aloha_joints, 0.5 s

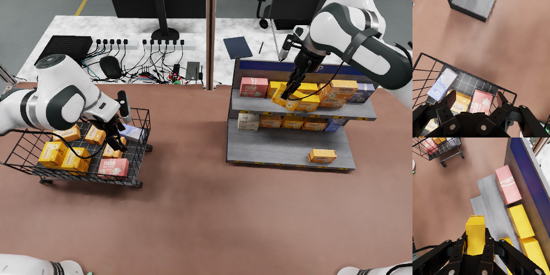R joints 19 16 -2 -80 16 94 -52, 583 -263 391, -11 25 -96, 92 -35 -19, 34. L joints -3 -17 -18 -133 -18 120 59, 428 309 302, -1 -20 -98, -95 -30 7, 89. Camera -6 10 1011, 54 1 -84, 2 -100 0
[-0.060, -0.299, -0.321, -2.324, -0.320, 2.090, 1.034, 1.00, 0.338, 0.280, -0.041, -1.400, 0.283, 1.644, -0.916, 0.38]

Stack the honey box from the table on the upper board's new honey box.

[0.054, -0.306, -0.314, -2.358, -0.228, 2.053, 0.706, 1.00, 0.320, 0.322, -0.064, -1.260, 0.068, 1.560, -1.179, 0.00]
